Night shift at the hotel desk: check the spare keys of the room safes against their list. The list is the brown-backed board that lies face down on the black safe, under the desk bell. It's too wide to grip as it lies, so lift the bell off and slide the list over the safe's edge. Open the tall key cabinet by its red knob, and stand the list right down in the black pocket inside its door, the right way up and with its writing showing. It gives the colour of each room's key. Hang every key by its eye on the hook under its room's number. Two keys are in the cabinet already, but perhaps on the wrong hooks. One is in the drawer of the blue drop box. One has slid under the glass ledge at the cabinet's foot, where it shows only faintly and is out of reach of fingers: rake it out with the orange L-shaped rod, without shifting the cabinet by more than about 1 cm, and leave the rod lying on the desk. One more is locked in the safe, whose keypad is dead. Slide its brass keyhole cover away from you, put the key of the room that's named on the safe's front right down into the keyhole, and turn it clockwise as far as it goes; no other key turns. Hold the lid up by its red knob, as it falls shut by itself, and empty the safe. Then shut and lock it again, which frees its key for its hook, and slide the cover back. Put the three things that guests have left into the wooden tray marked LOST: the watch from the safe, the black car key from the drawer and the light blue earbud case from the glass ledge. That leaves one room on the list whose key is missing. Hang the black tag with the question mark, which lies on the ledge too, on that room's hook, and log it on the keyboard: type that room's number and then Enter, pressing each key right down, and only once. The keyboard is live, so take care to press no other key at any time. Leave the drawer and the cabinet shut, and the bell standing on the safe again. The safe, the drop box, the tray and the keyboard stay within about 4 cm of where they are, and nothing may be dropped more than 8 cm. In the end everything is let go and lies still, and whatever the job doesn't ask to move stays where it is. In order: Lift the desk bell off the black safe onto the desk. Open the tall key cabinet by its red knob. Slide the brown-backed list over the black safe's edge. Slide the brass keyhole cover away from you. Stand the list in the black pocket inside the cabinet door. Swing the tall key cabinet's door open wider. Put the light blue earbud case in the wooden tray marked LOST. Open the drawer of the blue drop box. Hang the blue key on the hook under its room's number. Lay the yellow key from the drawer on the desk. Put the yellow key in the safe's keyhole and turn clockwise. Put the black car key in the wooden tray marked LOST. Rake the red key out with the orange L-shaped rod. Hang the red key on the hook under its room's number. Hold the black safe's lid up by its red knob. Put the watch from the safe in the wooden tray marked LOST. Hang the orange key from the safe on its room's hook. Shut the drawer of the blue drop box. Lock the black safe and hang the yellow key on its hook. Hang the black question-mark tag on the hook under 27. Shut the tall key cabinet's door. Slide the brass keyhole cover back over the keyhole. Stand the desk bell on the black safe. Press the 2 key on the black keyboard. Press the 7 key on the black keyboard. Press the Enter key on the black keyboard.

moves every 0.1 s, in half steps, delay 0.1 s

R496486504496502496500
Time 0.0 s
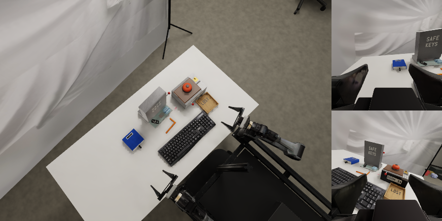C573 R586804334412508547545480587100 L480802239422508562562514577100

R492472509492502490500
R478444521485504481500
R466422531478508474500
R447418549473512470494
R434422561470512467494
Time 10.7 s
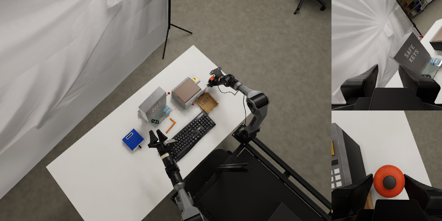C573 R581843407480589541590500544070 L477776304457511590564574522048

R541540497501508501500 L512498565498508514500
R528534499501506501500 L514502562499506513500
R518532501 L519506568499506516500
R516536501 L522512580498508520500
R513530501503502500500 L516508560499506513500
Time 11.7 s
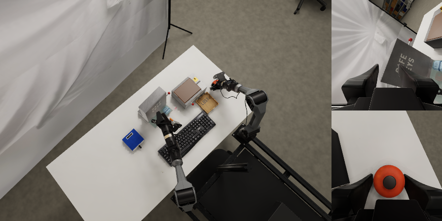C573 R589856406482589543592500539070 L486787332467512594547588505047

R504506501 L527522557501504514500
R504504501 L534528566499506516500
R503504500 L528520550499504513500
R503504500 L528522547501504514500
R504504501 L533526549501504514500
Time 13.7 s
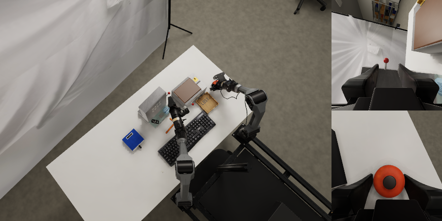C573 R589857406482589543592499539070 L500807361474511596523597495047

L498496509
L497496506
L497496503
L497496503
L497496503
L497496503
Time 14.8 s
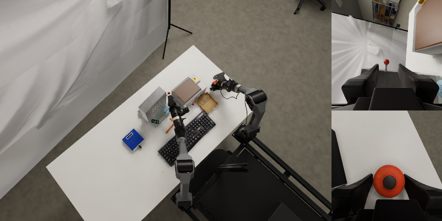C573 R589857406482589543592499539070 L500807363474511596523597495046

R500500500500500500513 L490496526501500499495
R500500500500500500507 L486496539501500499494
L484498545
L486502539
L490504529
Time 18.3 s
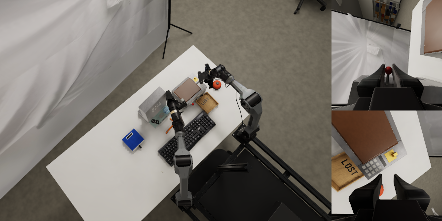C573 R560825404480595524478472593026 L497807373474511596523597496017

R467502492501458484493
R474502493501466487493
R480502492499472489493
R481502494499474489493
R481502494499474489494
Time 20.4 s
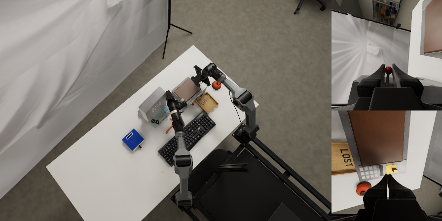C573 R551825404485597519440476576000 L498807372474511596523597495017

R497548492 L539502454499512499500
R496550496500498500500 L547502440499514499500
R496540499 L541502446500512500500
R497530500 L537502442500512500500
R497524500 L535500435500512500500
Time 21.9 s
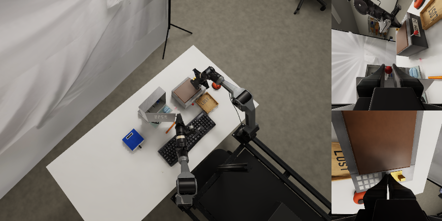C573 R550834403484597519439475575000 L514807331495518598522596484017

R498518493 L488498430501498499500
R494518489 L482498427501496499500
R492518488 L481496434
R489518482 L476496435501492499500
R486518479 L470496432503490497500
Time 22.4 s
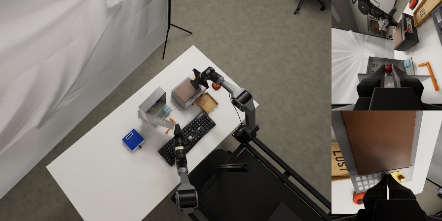C573 R549834403483596520439474575000 L511807317493519598522596483017

R488518478 L472496439504490498500
R487518475494500497500 L463496439504486498500
R487518472494500497500 L456496438503484500500
R487518472494500497500 L459496444501484499500
R487518472493500496500 L452494446501482499500
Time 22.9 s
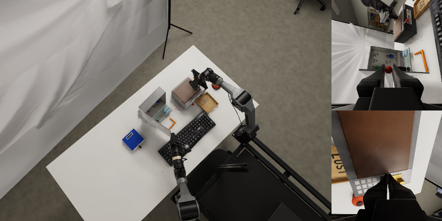C573 R547834402483596522439472574000 L503807303484518597523596486017

R487518469493500496500 L445494447503480500500
R489518471493500496500 L448494453503480500500
R487518469493500496500 L443494456503478500500
R487518469491500495500 L436494458503476500500
R489518471493500493500 L440494462503478500500
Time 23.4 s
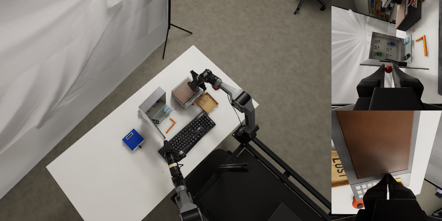C573 R544834400482596522439472574000 L492807291469519593525596489017

R487518469493500493500 L440494467503478500500
R483516468493500496500 L439494472504478498500
R481516467493500496500 L448494480504480498500
R480518466493500496500 L460494485503484500500
R480516466493500496500 L474494493503490500500
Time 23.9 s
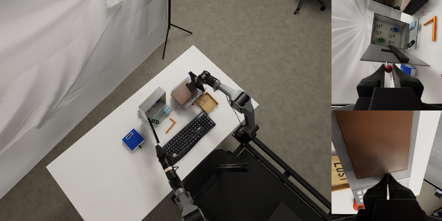C573 R541834397482596523439471574000 L481807285456518588527596493017

R481516464493500496500 L480494495503492500500
R483518465491500495500 L486494498
R481516467493500493500 L486494498
R483516468493500493500 L487494499
R487518469493500493500 L487494499
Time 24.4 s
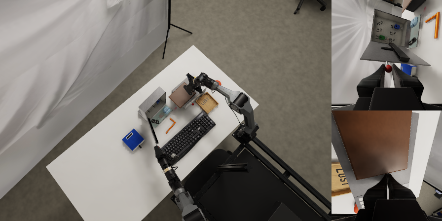C573 R537834394482596523439471574000 L479807284454518587527596494017

R494518473491500495500 L489494501503498500525
R497518476491500495500 L490494499503498500525
R499518477493500493500 L496494504503500500514
R499516477493502493500 L502494507
R499516477491502495500 L502494507
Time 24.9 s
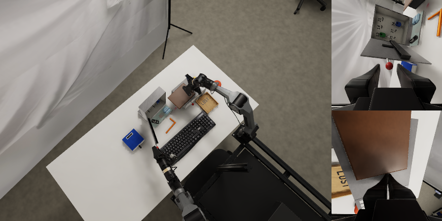C573 R536834393482596523439471574000 L477807283452518586528596495040

R500518479491500495500 L500494506
R502518480493500493500 L505494494
R502516480493500493500 L510494483
R505500486494500495500 L522492464
R511486491494500495500 L530500449
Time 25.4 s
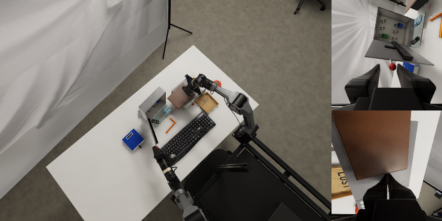C573 R535834392482596522439471574000 L478805282452516586526596497040

R523466505497500497500 L527504449
R533446517500498500500 L522508458494500497500
R549442539512494511500 L513512474493500496500
R561438561522492520500 L508514485494498497500
R554440565527494524500 L505516491496498496500
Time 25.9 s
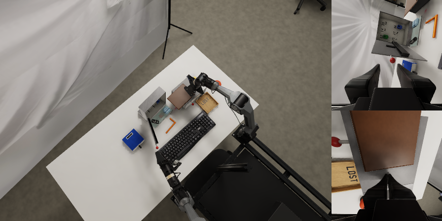C573 R542832392485597519436476573000 L482803275452515587526597497040

R540462569527494524500 L502514491
R531482566527494524500 L501512493
R514500556521496519500 L503512494
R498508547516498515500 L503512494
R484492542512500511500 L501508496
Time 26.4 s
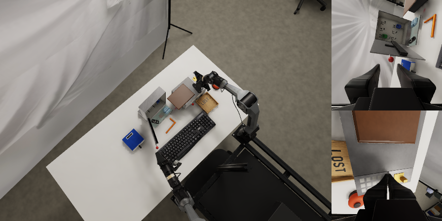C573 R549834401474592528436462567000 L482804274452517586527596496040

R482490540507502507500
R482490543506502505500
R482490543
R485490540
R486490539
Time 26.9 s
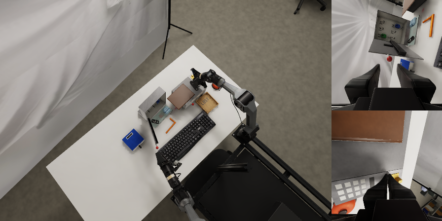C573 R543834408469590532438456564000 L482805274452517586527596496040

R490490534
R490490532
R494490530
R494490530504504504500
R493490531509502505500
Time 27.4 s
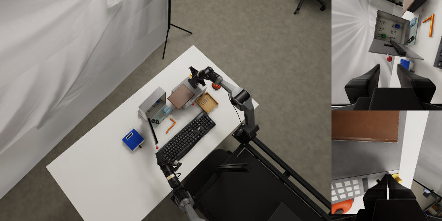C573 R541834409472592528436461566000 L482805274452517586527596496040

R493490531510502507500
R494478530510502507500
R496468526509502508500
R497462524509502508500
R498460526510502507500
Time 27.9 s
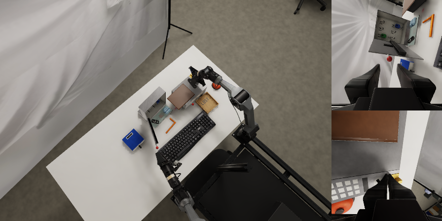C573 R541834409473592527436462566000 L482805274452517586527596496040

R500456524510504507500
R500450524512504508500
R500446521510502509500
R501442520510502509500
R502438518510502507500
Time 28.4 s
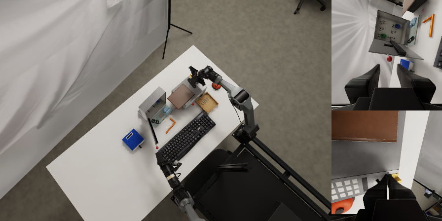C573 R541833410473592527436462567000 L482805274452517586527596496040

R505440518510502507500
R505444518510502507500
R504448517512502508500
R502450518512502508500
R502450518509502508500
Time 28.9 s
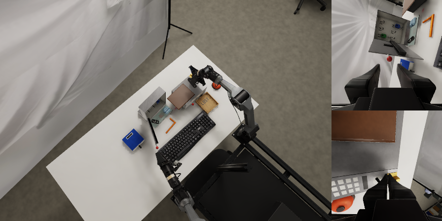C573 R541832409473592527436462567000 L482805274452517586527596496040

R502454518509502508500
R504460517509502505500
R505472513507502504500
R502486507
R500496506
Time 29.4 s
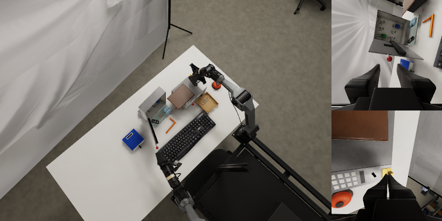C573 R541826411471590531438457566000 L482805274452517586527596496040

R499500504
hold
hold
hold
hold
hold
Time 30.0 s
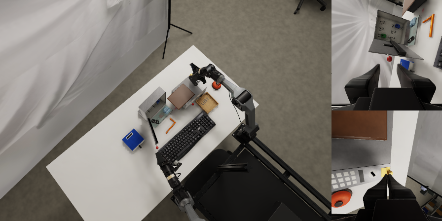C573 R541825412470590532438457565000 L482805274452517586527596496040

hold
L509498517499506501500
L519498533499512504500
L531496555499520507500
L537490572502524510500
L536486573503524511500
L538488575505524510495
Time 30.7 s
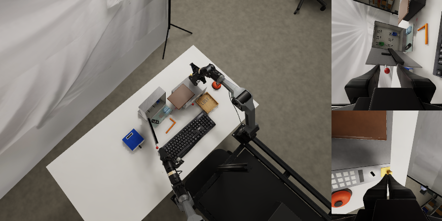C573 R541825412470590532438456565000 L488806282462518591525596491040

L540494577505524510495
L546494583503526511500
L534492558503518511500
L533496559505516510500
L537502566505516510500
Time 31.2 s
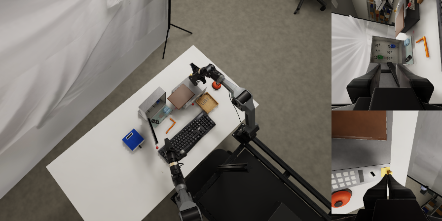C573 R541825412470590532438456565000 L496807296475517595519597487037

L542504579505518510500
L527500557503512508500
L522504556505510507500
L526512564506512508500
L535518578505514510500
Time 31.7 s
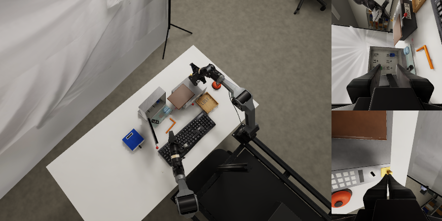C573 R541825412470590532438457565000 L502810308485517597514598485037

L536524579506514511495
L536530579506514511495
L533532576506512511500
L530538574508512510500
L530542571508510510500
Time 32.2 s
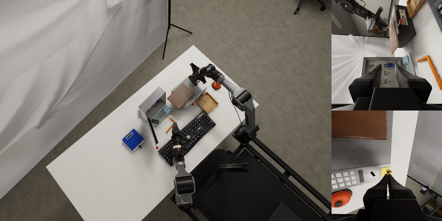C573 R541825412470590532438457565000 L509818323493516599508599485032

L530544568506510508500
L522526547506508508500
L519522542506506508500
L517522540507504507500
L517524540507506507500
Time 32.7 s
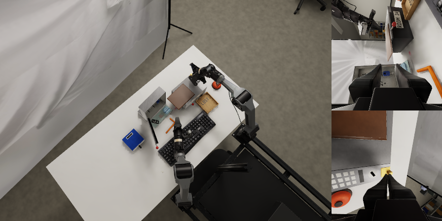C573 R541825412470590532438457565000 L513827333497514599503599486032

L516520536506504505500
L513514531506504505500
L511506524507502504500
L508500521507502504500
L508498521507502504500
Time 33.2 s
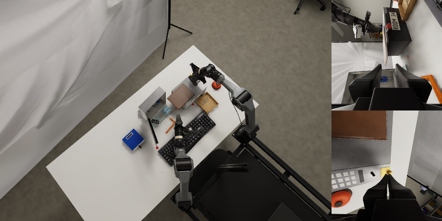C573 R541825412470590532438457565000 L514832339499513599501599487032

L505496524507502504500
L505496524506502503500
L505496524507502501500
L505496518506502503500
L505498513
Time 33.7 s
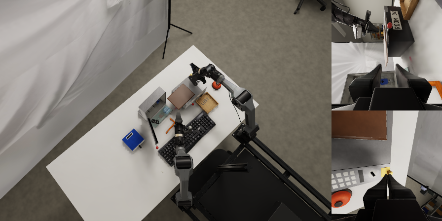C573 R541825412470590532438457565000 L514833343499510599501599490032

L506496508
L506496505
L506496505
L506496505
L506496505
L504496504
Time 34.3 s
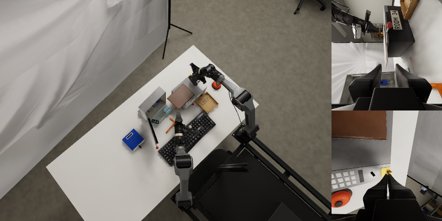C573 R541825412470590532438457565000 L515833343499510600501600490032

L501496501
hold
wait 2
L501500517506500500500
L501502531508500500500
L503502527508500500500
